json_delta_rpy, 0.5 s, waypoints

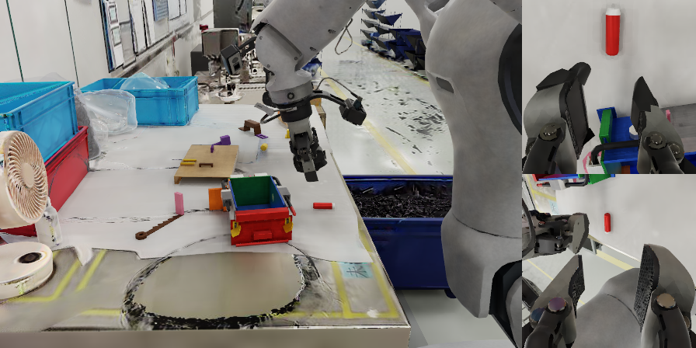R 400 -189 177, 9 66 -74, -10 -74 -67, 38. L 336 -7 79, -27 -2 -96, 6 100 -4, 26. Camera 447 791 400, -2 -93 -38, -100 2 0

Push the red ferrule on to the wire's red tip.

{"right": {"position": {"x": -0.2, "y": 0.2, "z": -0.1}, "rotation": {"roll": 0.0, "pitch": -0.1, "yaw": -0.1}, "grip": 0.30}, "left": {"position": {"x": -15.5, "y": -2.0, "z": -64.4}, "rotation": {"roll": 2.2, "pitch": -0.6, "yaw": -2.2}, "grip": 0.21}}
